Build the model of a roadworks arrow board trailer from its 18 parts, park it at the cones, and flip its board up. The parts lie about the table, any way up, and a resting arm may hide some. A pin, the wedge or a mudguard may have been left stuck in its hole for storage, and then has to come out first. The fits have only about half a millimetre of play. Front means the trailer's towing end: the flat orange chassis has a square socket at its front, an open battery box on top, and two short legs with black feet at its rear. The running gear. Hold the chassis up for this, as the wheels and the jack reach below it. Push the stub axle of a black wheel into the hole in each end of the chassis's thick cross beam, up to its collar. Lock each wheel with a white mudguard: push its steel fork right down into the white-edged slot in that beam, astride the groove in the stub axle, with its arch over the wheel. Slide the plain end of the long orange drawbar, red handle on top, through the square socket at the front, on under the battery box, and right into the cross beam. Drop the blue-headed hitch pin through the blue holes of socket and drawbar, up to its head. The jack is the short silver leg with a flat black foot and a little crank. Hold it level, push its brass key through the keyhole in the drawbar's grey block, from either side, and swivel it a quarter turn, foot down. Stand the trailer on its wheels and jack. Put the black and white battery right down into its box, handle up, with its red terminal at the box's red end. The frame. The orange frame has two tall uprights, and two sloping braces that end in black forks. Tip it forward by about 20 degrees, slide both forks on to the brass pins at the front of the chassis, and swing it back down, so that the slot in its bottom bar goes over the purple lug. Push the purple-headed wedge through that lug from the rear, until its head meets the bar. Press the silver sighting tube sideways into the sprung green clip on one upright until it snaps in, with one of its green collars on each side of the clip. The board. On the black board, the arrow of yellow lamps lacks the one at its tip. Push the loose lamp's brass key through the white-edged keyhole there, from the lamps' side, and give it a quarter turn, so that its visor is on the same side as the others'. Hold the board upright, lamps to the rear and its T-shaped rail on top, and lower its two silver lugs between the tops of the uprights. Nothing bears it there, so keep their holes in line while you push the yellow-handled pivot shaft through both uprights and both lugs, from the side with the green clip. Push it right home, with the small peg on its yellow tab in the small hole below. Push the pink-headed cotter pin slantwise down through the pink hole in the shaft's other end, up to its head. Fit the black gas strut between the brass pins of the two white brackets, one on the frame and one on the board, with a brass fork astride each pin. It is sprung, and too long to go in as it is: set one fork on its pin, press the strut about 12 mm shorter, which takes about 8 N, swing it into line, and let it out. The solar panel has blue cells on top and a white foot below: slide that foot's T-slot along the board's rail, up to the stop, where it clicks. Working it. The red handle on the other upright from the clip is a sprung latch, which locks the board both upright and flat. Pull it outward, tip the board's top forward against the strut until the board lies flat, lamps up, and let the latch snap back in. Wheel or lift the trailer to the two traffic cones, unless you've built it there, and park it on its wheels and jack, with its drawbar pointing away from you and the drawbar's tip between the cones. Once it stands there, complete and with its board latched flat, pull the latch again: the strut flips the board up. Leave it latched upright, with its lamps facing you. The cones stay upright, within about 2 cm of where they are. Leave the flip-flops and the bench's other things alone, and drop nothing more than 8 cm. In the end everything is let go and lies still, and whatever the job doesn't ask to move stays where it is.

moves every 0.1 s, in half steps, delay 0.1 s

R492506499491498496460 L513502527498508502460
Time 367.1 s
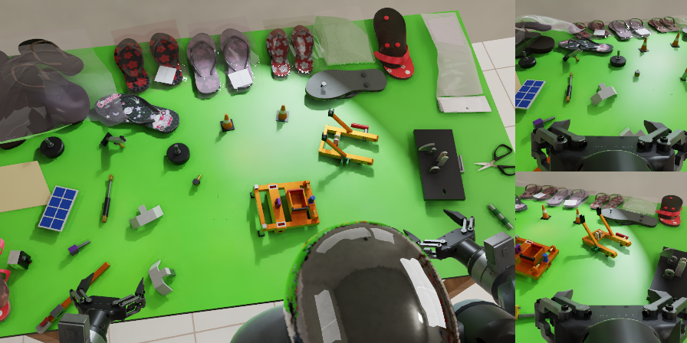C564 R589768355464559572590500544104e619716212 L427767325507559580600501491104e464731188

R485510495481498490460 L527504554498518502460
R478502500484496489460 L529502564498520502460e398516532
R474502499483496491460e613436562 L542508548496518501460e414502525
R474506499481496490460e665374598 L559510535496520501469
R472518485476492487473 L566510530496520499482
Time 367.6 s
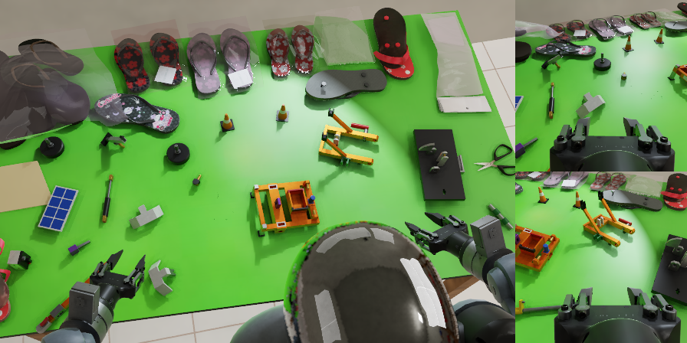C564 R585770355469573561590501544035e635708225 L437769337519562576597501474036e448734194

R474516485478494488488 L566508527498518502494
R477512492480494488500e585406636 L569510521498516502500
R475514491480494488500e565416640 L574508520498518502500e437484519
R475516491480494486500 L572508517498518502500e413466518
R473514491480494488500 L573512510496518501500
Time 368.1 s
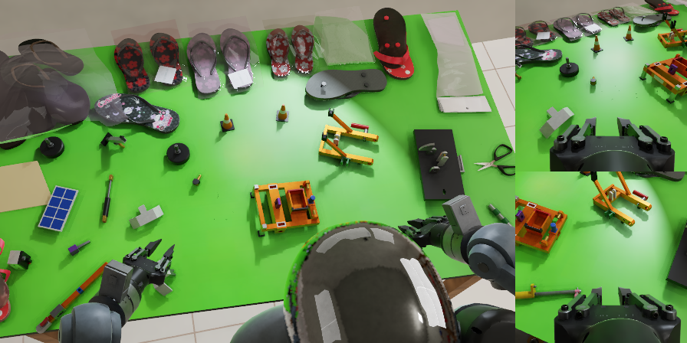C564 R579774352476587544588501547023e658685258 L454771343530564571592502460031e434732200

R474512495479494490500e515458629 L576510508496516501500
R480514498480496488500 L574510506498516502500
R482516499482496488500 L577512502498518502500e434478547
R480516500482496488500 L575510504498516500500e428474558
R480518500480498488500 L573510501498516502500
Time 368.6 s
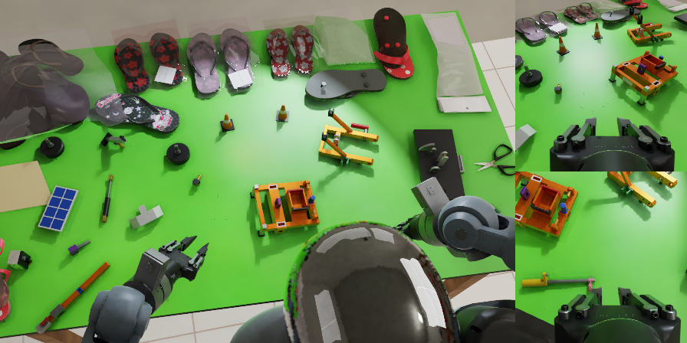C564 R573778350483595525587502549023e659675290 L473774345539566564585502447031e414725211

R480518500482496488500 L574512497496516501500
R483518503482496488500 L576508498498516502500e440482580
R483522503482498488500 L572510497498516502500
R483526503482498488500 L574510493498518502500
R484528499480496488500e434454602 L570512495498516502500e465492587
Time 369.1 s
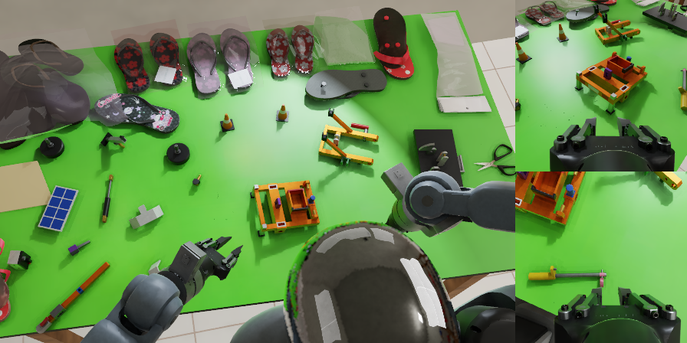C564 R567784348492600506586503551023e650668316 L492777344547568557577501436031e401722230

R489532502485498491500e438458584 L566514494498514502500
R498536510493500493500 L567514492498516502500
R498542500493500495500 L571514489496516501500e485498593
R499528496494500497500e462482538 L567514488498516502500e489496594
R500510498e471468523 L566514486500516502500
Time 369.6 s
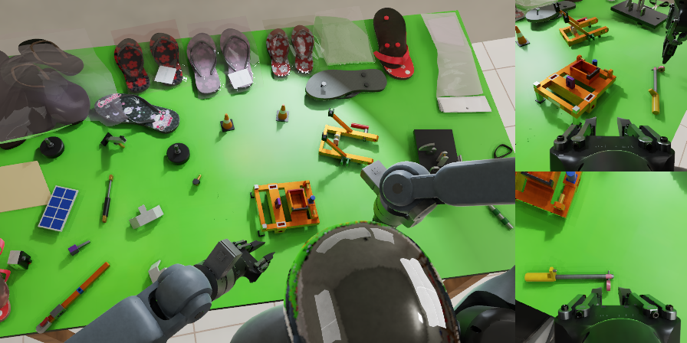C564 R565792347497600497586504551023e638663332 L510780341553570548567500426031e397722251

R503498507 L566516482498514502500
R502498502 L564518473496516501500e508502579
L554518473497516504500e506498568
Re475468516 L543516477500512502500
Re468460518 L537512478498510502500
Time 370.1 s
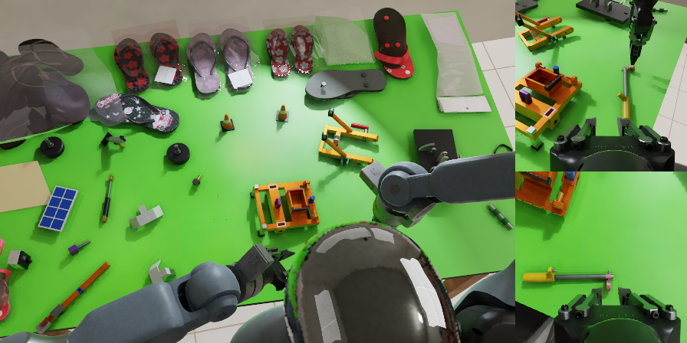C564 R565792348497600497586504551023e635659335 L525784335558571539557499418031e398724268

R503498505 L519510487e502492535
L515510497
L515516495500504500500
Re473472513 L516516491e502492531
Re466466516 L509514496e499484536
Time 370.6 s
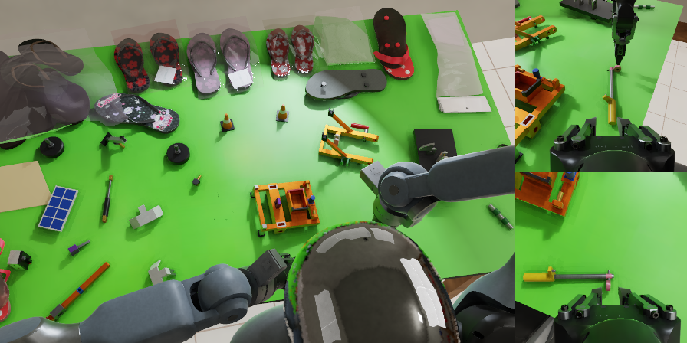C564 R565792348497600497586504551023e631654337 L530787333559572536554498416031e400724275

R504498503 L509510498500502502500
L509508496
L507508495500502500500
Re476478510 L507510495e499480536
Re469472513 L509512496498502502500e502476545
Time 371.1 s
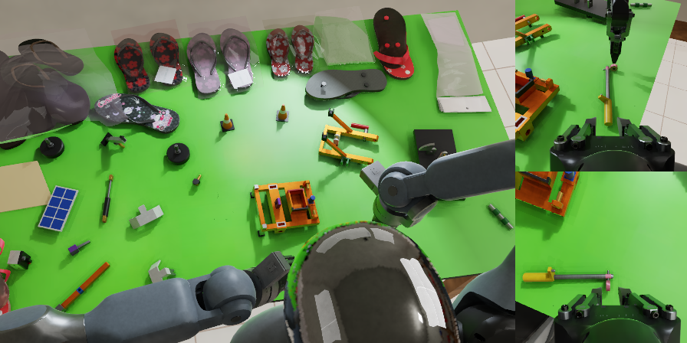C564 R565792348497600497586504551023e627650339 L533789331560572535553497415031e401723280

L504506501
hold
hold
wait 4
L505510505
L513520508502500500500
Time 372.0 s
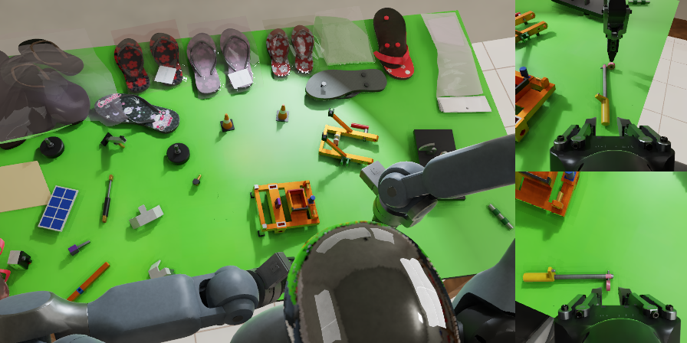C564 R565792348498600497586503551023e624647340 L533790332559573535552498415030e402721286

L516524511504500503500
L515526507e517496540
L509514506e508482542
L504512509
L509512508
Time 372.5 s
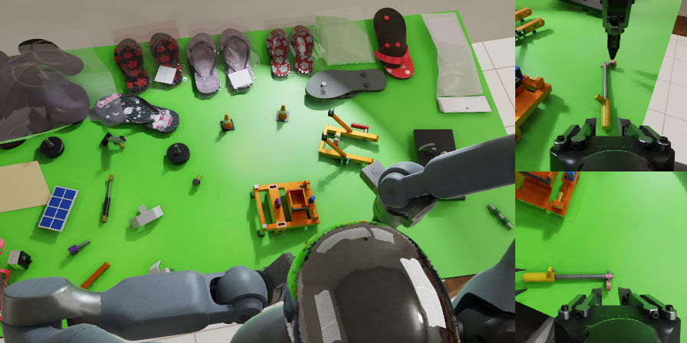C564 R565792348498600497586503551023e624647340 L537795334558573536552500415030e405721292

L509514506
L507512505e510488532
L507510503e510482536
L505506507
L505508505
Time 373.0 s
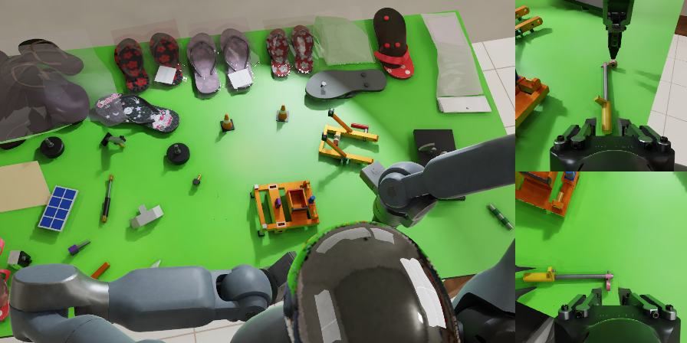C564 R565792348498600497586503551023e624647340 L539798335558573536552500415030e407720298

L506510503
L506508503e508488524
L504504499500500500470e506486523
L499500504502500500470
L500500498500500500482
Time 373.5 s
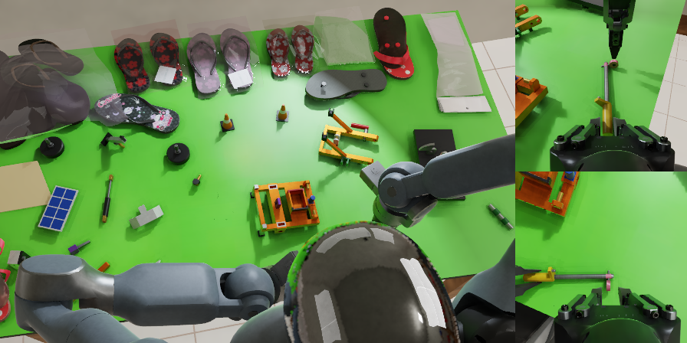C564 R565792348498600497586503551023e623647341 L540799336558573536552500415014e409719301

L500500498500500500487
L500500500500500500487
L500500500500500500487
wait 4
R500508498499502496500
R499516494499502494500
R500528498
R502536498e473516524
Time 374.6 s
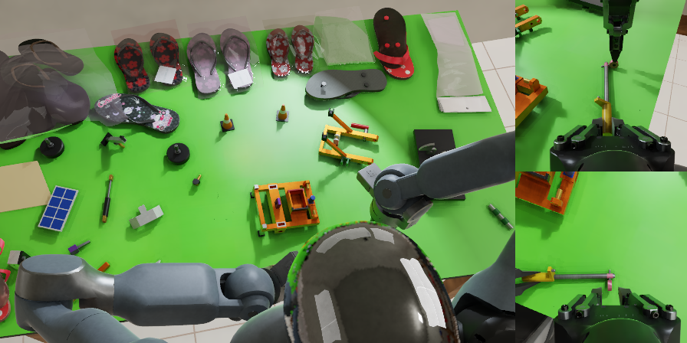C564 R565795347500600497586501551023e620648343 L540799336558573536552500415014e409718301

R502530502e476512520
R504520501
R504512503500502498477
R502506502500500498477
R502502502500500500487
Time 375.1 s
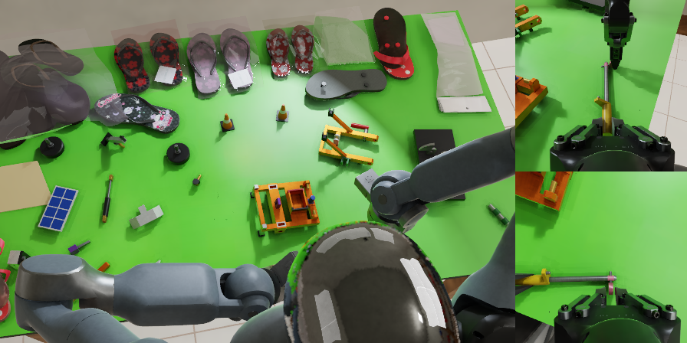C564 R565799347501600497586501550006e617650346 L540799336558573536552500415014e409718301

R500502502500500500495
R500502502500500500495
R500502502500500500495
R503498496
R508496489
R511496484
R511496484
R511494484
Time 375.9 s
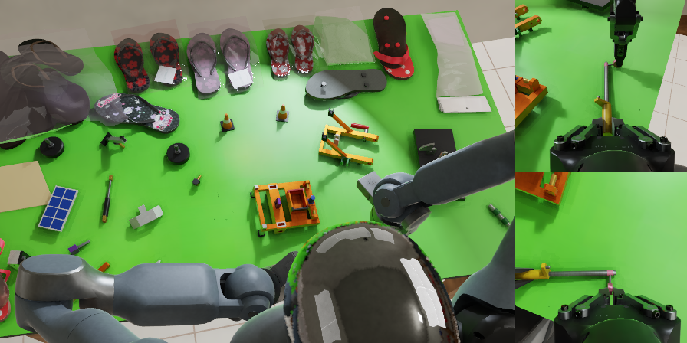C564 R567798344501600496586501551006e619649345 L540799336558573536552500415014e409718301

R511494486
R506496491
R505488493
R508478489
R505484493
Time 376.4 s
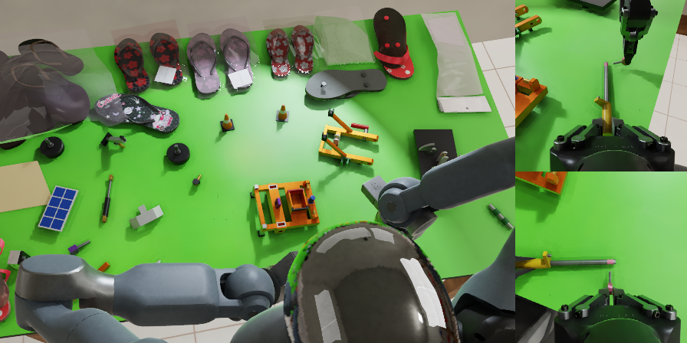C564 R569795341501600497586501550006e621648342 L540799336558573536552500415014e409718301

R503494496
hold
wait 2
R530500516500494500495
R553500530498486500495
R542500528500494498495
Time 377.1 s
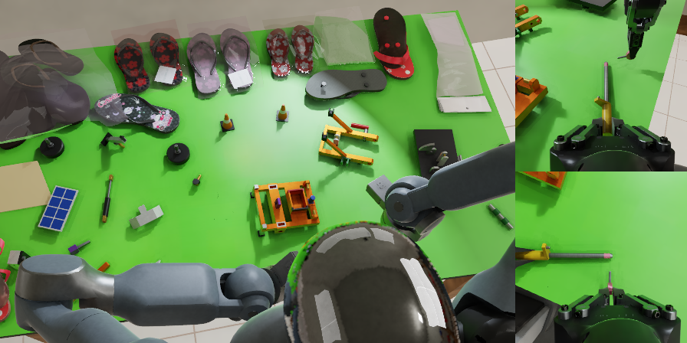C564 R574795343501600495583502556006e624646340 L540799336558573536552500415014e409717301

R541502530502494498495e493478495 L500492500493504497490e496472520
R551504532500488498495e489472496 L502484500487508494490e493458525
R545502531501492496495 L498484512493506497490
R536504525500492498495 L499496506490506498490
R534506523500490500495e480482507 L502500502487508495490
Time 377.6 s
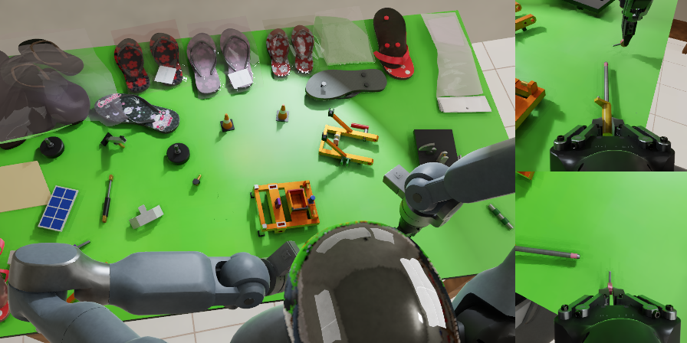C564 R583795348502600495578501562006e624642337 L541797334563574525547490412014e408712305

R536508525500494498495e470478511 L500498512489506496490
R532504524503494496495 L498498512491504496490e501472518
R520502514 L499498508e503474519
R507508507e473492513 L501500506489508496490
R501512504e465496522 L504500501475514491490
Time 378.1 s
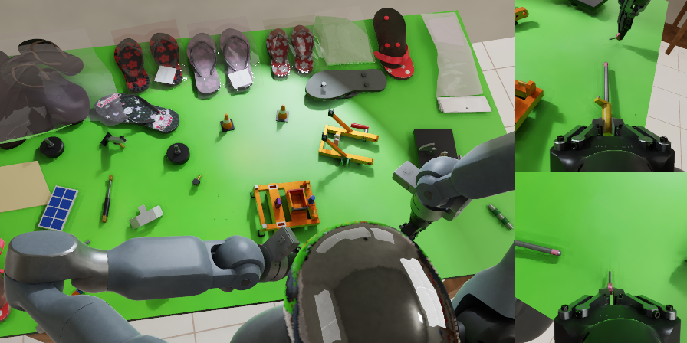C564 R589797352503600496576500565006e621639339 L542797334568572513541478412014e408707308

R504512501 L499500518475512491490
R502512498 L498502520477512492490
R500506502 L501502514475512491490
R499502504e480494509 L499502516475512491490
Re478492510 L499502518476512489490
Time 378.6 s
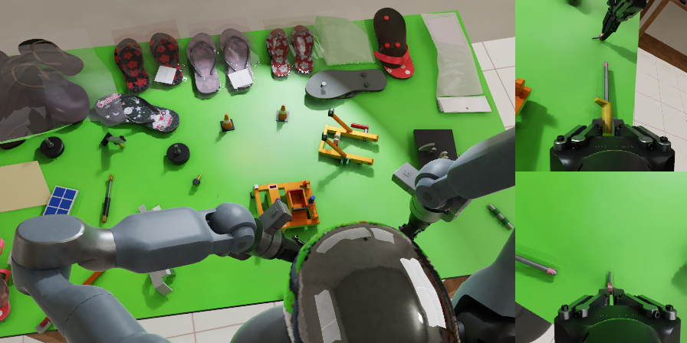C564 R589799352503600496576500565006e617639341 L543796335574565486526453416014e412704314

R504502503 L499504518473512491490e539492540
L497512514484506497490e529490532
L495516515
L496510501
L500504498
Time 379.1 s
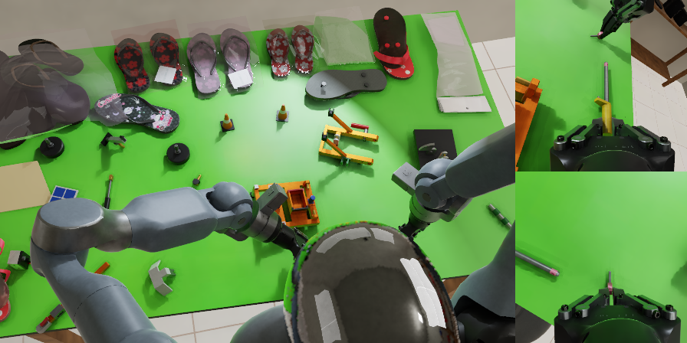C564 R589799352503600496576500565006e614638342 L543798337576560475520442421014e418704319

Re489496504
Re489496504
hold
hold
R500500500498500500519 L500500498500500500514
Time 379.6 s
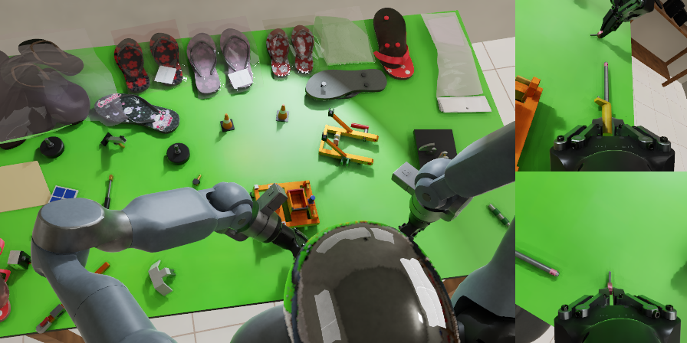C564 R589799352504600496576500565006e613638343 L543798337576560475519442421014e418704319

R500500500498500500519 L500500500500500500509
R500500500500500500515 L500500500500500500507
hold
hold
hold
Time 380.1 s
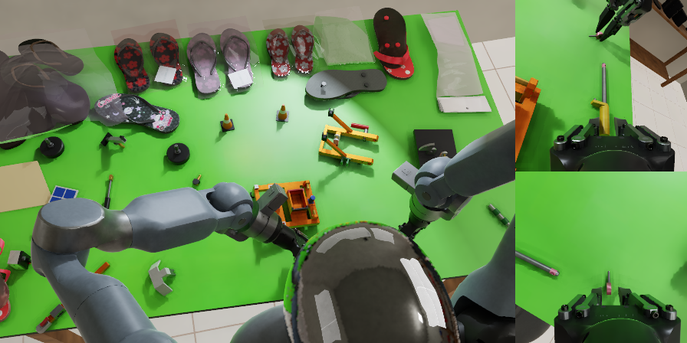C564 R589799352504600495576500565023e613637342 L543798337576560475519442421022e417703319

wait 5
R500492502 L493496503
R498484502 L489488504
R497464504 L476468508
R498450502 L472450509
R493466507501490504505 L468438517507498497540
R486486510501480508505 L470432519513494496540e458448476
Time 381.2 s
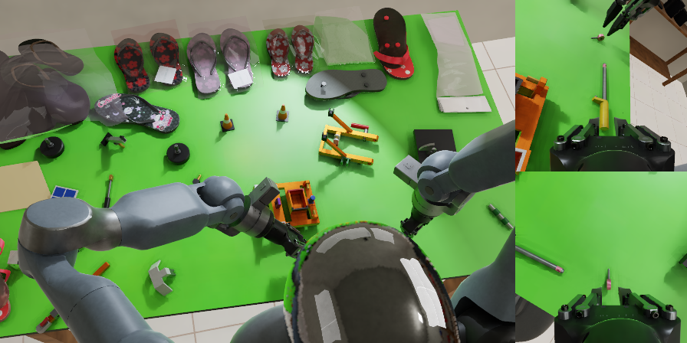C564 R588791353502600496574501568025e613632339 L536791340576561477521444420033e413698317

R484494509500480510500e488490500 L470430517513492496540e457448470
R492496511503490507500e486490501 L485456503506498499523
R496494511501488504500 L476470510506498499512
R488494512501480506500 L459468521509494498500
R484492521502480509500 L445464533511492498500
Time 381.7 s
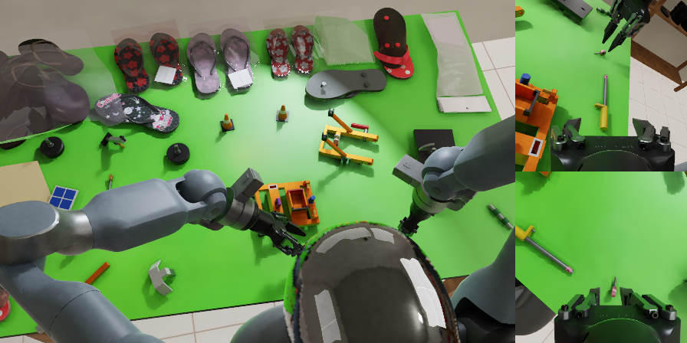C564 R584790354495600496562506579028e612630338 L527781345577563488526451417076e404690310

R491494515501488506500 L470472517507498497500
R491494517503488505500 L468476518507498497500
R485492516503482507500 L452478526509494498500
R480490519502480509500 L440476536511492498500
R488492518501486506500 L466482518506498499500
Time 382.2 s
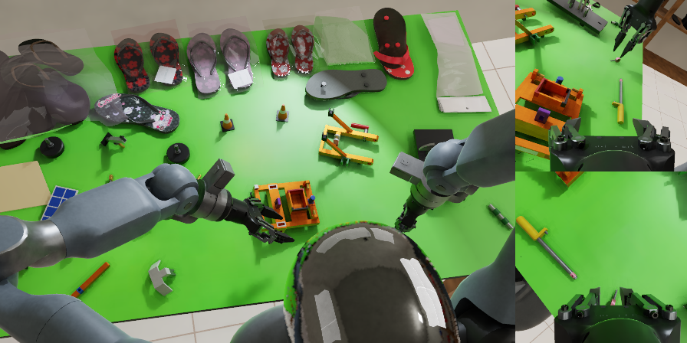C564 R580789357489599496548509587028e612630338 L515775353578563496530458414076e397685302

R489492516501486506500e507502497 L465486522506496499500
R484492519503482507500e507502497 L450486527507496497500
R478492522502480509500 L436486537508494499500
R487494516501488506500 L461488525506496499500
R489496514501488506500 L463488524506496499500
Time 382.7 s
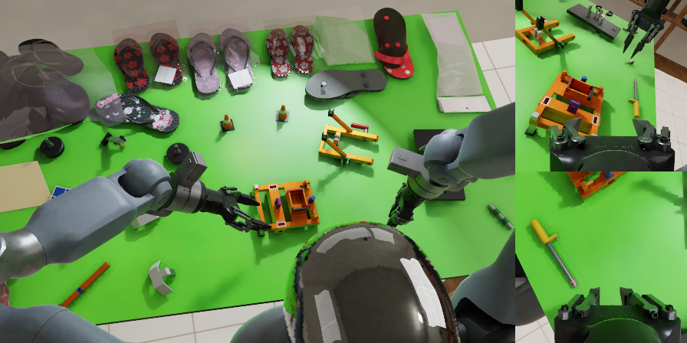C564 R576787360483598495535511593028e613630338 L503773360578563504534463413076e393682295

R483494515501482508500 L452490530508494499500
R480492519502480509500 L438490539511492498500
R489494514501486504500 L461492523506496499500
R488496512501486504500 L459494523504496499500
R483494517502480509500 L452492530507496497500e492510478
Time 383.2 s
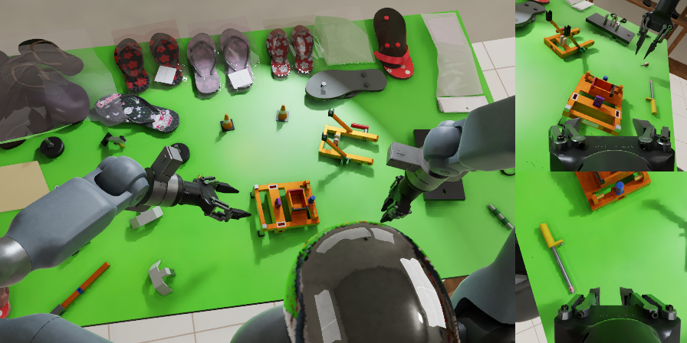C564 R572786363477597492519512597028e612630339 L492771366578562511537469413076e391682290

R480492519501480508500 L433496542510494500500e491514474
R489496514501488504500 L460494527506496499500
R487496516501486504500e504508503 L463496526506496499500
R481496515501482508500 L454496530509496498500
R478494520502480511500 L436498539509492498500
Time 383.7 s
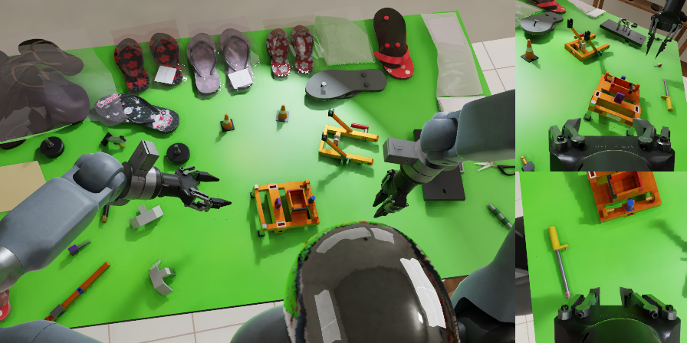C564 R567784366472595489502512599028e611632340 L479772375577561519541475412076e390683287

R490496512501488504500 L458498527506494499500
R489496514501488504500 L460500527506496499500
R481494515501480508500 L453502532508496499500
R478494520502478509500 L437506541510492500500
R487498516501488504500 L461500525506496499500e499516494
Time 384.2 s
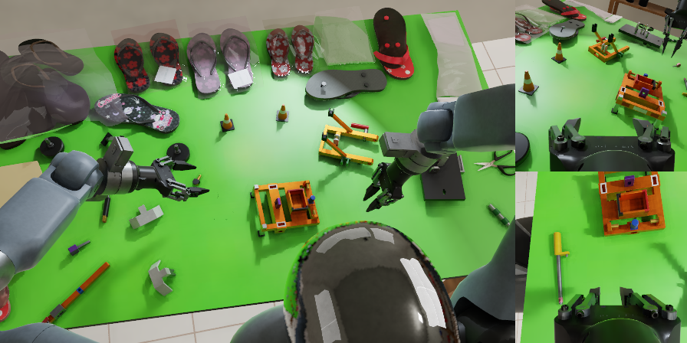C564 R562782369467593485486511598028e611634342 L466773384576559528546482413076e389684286

R487498514501488504500 L459506525506496499500e501520496
R483496513501480508500 L453506534509494498500
R478494518502478509500 L440514540508492499500
R489498516501488504500 L462506528506496499500
R485496514501486504500e501514508 L465510526506496499500
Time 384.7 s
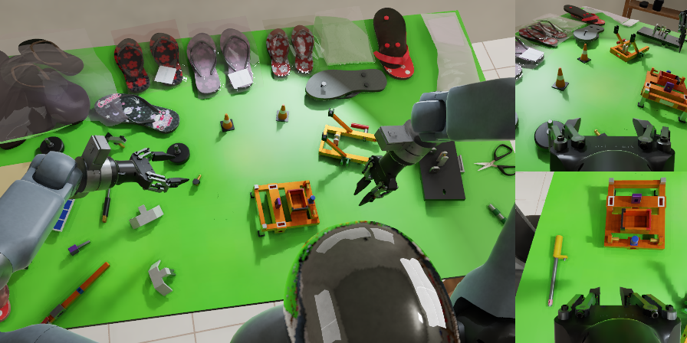C564 R558781372463591481472509595028e609637344 L453776391574557535550487415076e390688286

R481496513501482508500 L459516535511496498500
R476496518502480511500 L446524541511492498500
R489500514501488504500 L463516526506494499500
R487498514501486504500 L471524525506494499500
R479496512501480508500 L473536534511494498500
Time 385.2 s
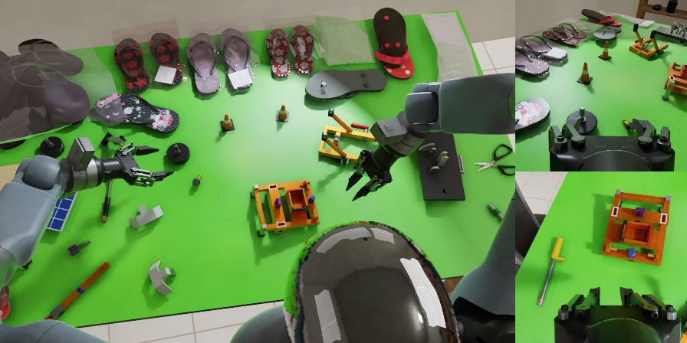C564 R553780374461588475457506590028e608641347 L444780399573554543555493416076e392693290

R478498518502480509500 L465552536512492500500e521552518
R487500514501488504500 L474532522508494499500e513538506
R483500513501484506500 L500532520504496499500
R473498515502474511500 L521542530506496499500
R479500516502480509500e502530511 L527538521
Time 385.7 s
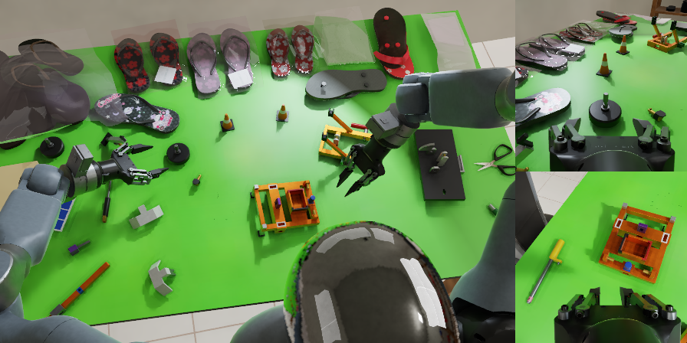C564 R547780376458585468441501580028e605646350 L442792407570550551559500419076e396701294

R477502516502478509500e508540512 L507516505
R471504515502472513500 L495496503
R462506517501470514500 L502492502
R468510517502472513500 L504492501
R481510513503482507500e513550508 L504492501
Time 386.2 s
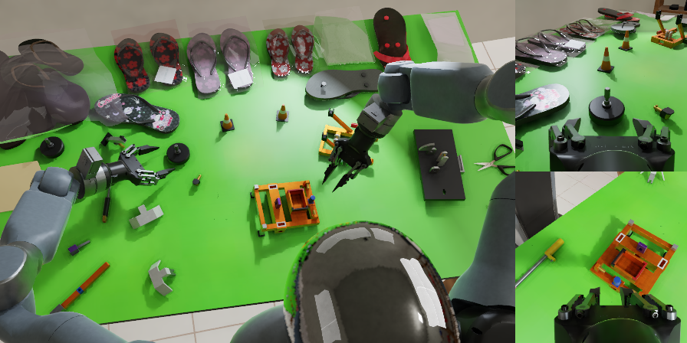C564 R539780379458581459423492563028e603655354 L442795408570551551559500419076e398704296

R489512506502490502500e531546500 L504494501
R486512499 L502494502
R488514498502496502500 L502492502
R492510499e514526499 L504492501
R490508498500496502500e519532497 L506494501
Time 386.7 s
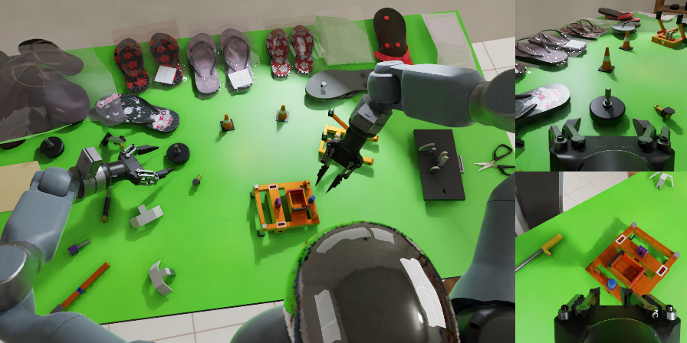C564 R537783379459581458419490558028e605663355 L442795408569551551559500420076e398704296

R493508497 L506494501
R494510497500498502500 L504492501
R494508499 L504492501
R496506501e511520498 L504494501
R498502502e513518496 L504494501
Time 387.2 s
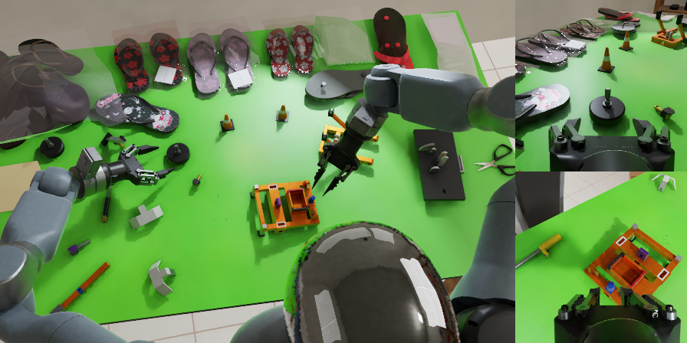C564 R535785378459580456418489557028e607667355 L442795408570551551559500420076e398704296

L504492501
L504492501
L504492501
L504492501
L504494501
L504494501
L502496500
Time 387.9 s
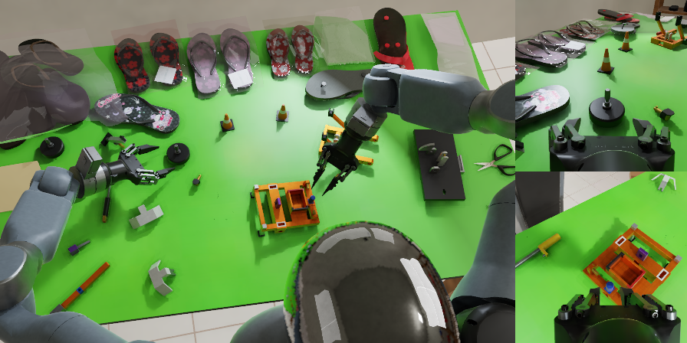C564 R535785378458580456419489557028e608669355 L442794408570550551559500419076e398704296

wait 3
R496508499500498500500
R493516497
R486522489
R484524487e506530499
R486520487e513532496
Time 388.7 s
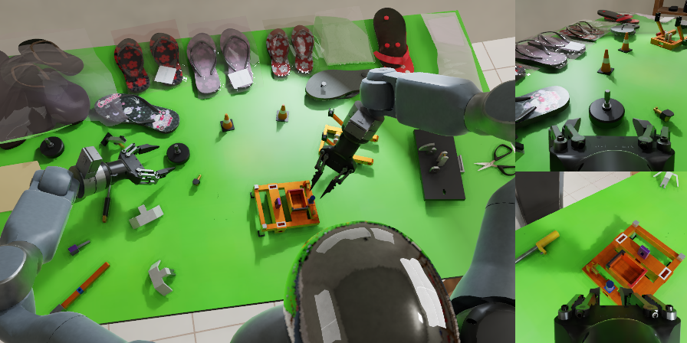C564 R534789377459580456418489556028e608671355 L442794408570550551559500419076e398704296

R488512486
R493504493500500500472
R496500497500500500472
R498500498500500500483
R498500498500500500489
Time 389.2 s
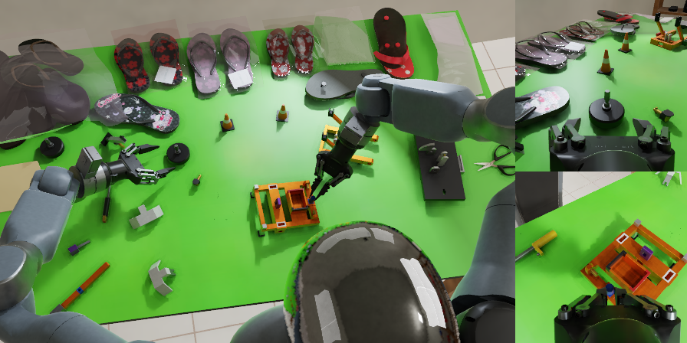C564 R533791376459580456418489557012e609674355 L442794408570550551559500419076e398704296

R498500498500500500489
R498498498500498500489
R500490498
R500480498
R502474500e522502490
R502474500e527506489
R500476498
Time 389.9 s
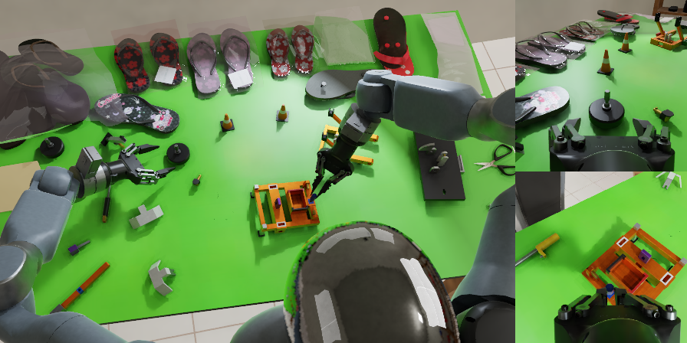C564 R533787376460580456418490556012e611674354 L442794408570550551559500419076e398704296

R502476498
R500466500
R498462502
R496474501e516500491
R496488499e513508494
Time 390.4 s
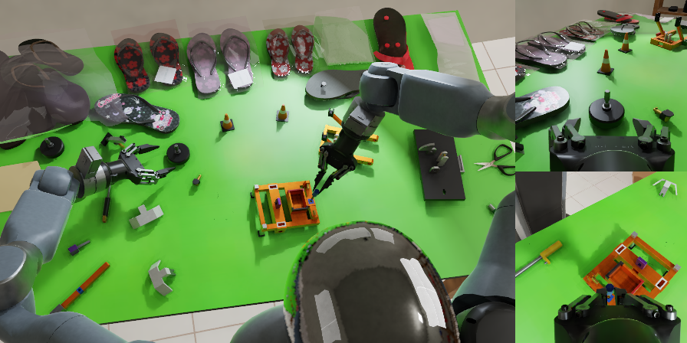C564 R534780376460581456418490556012e614672352 L442794408570550551559500419076e398704296

R499500496
hold
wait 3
R516482501504498501490
R534466504508496501490
R533472506520490504490
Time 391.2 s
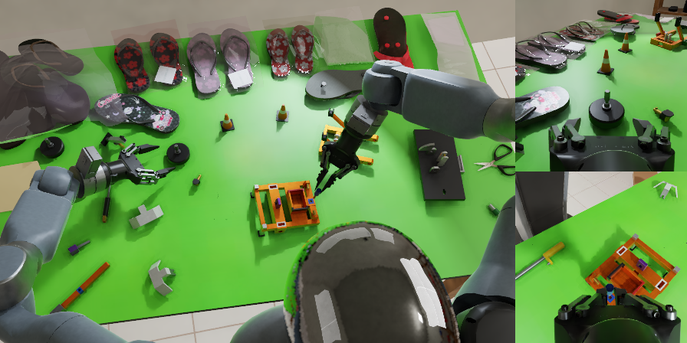C564 R537777376460581458417488555012e619672349 L442794408570550551559500419076e398704296

R522488500530484504490
R514494490530480504490
R510494490529480505490e549502464
R510498490531480506490e550508459
R508500487531480506490
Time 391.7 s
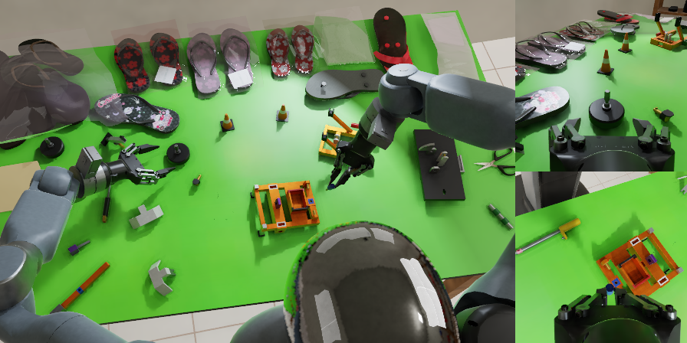C564 R544777378463590477410472535012e630669340 L442794408570550551559500419076e398704296

R507502485529480505490
R506498489531480506490
R508502489531480506490
R506502487531480506490
R507504485529482505490
